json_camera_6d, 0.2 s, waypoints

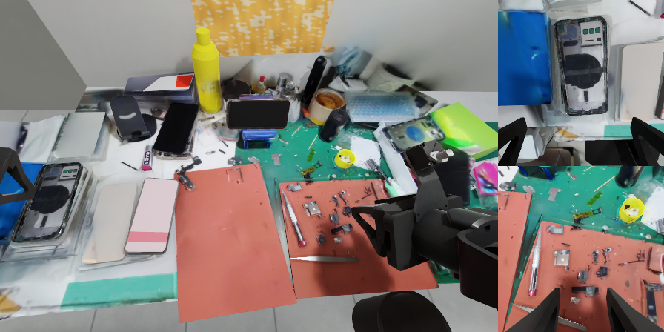R 188 68 331, -24 -9 97, 95 -21 21, 41. L -345 34 279, -9 40 91, 100 0 10, 95. Camera 422, 7 -52 -85
{"right": {"position": [0.188, 0.068, 0.331], "rotation": [-0.185, -0.973, -0.141, 0.954, -0.212, 0.214], "gripper": 0.041}, "left": {"position": [-0.345, 0.034, 0.279], "rotation": [-0.036, -0.916, 0.400, 0.995, 0.004, 0.098], "gripper": 0.095}}

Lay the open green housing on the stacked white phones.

{"right": {"position": [0.188, 0.068, 0.331], "rotation": [-0.185, -0.973, -0.140, 0.953, -0.212, 0.215], "gripper": 0.042}, "left": {"position": [-0.338, 0.032, 0.263], "rotation": [-0.024, -0.940, 0.341, 0.997, 0.004, 0.080], "gripper": 0.096}}
